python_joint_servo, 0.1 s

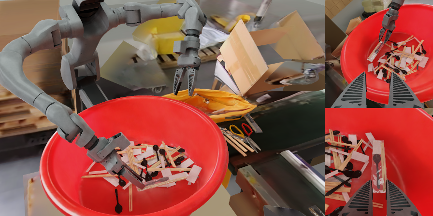R joints 38 -66 -111 -88 45 -11 28, 669 -245 99, 50 43 -75, 85 -40 33, 38. L joints -44 67 79 -118 -46 47 -48, 570 82 329, 34 -54 -77, -94 -16 -30, 67. Camera 1246 -651 927, -61 55 -56, 67 74 0
right.servo_j([0.661, -1.151, -1.933, -1.538, 0.794, -0.197, 0.482])
right.gripper.move(0.038)
left.servo_j([-0.769, 1.170, 1.378, -2.054, -0.796, 0.818, -0.839])
left.gripper.move(0.067)

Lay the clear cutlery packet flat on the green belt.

right.servo_j([0.700, -1.167, -1.930, -1.575, 0.767, -0.206, 0.533])
right.gripper.move(0.037)
left.servo_j([-0.758, 1.157, 1.376, -2.067, -0.810, 0.833, -0.807])
left.gripper.move(0.069)
